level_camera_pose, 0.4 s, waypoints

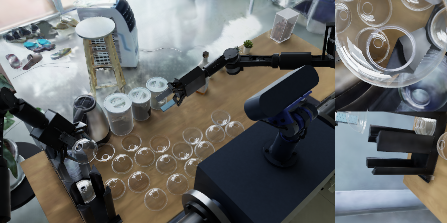R -29 808 761, -81 32 -49, 17 93 33, 83. L -293 824 569, 29 93 22, -48 34 -81, 75. Camera 1114, 0 74 67, 100 0 0
R493702440419532451517593533083 L427706392529593522452534419075

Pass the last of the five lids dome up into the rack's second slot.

R494702442419532451518593532084 L424707390515598512433519428075
